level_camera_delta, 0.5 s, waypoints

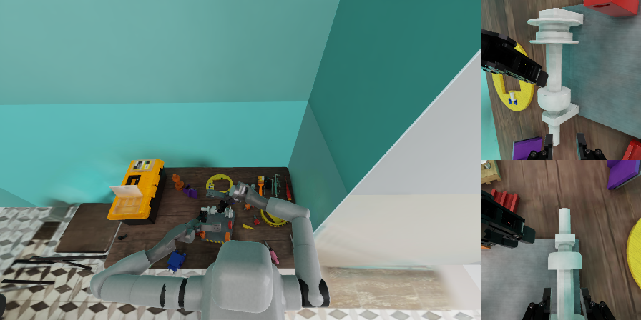R -147 1079 501, -49 87 6, 14 0 99, 34. L -227 1082 451, 20 74 64, -6 66 -75, 27. Camera 1192, -1 77 64, 100 1 0

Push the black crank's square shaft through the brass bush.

R500500500500500500501 L565461448469528486496
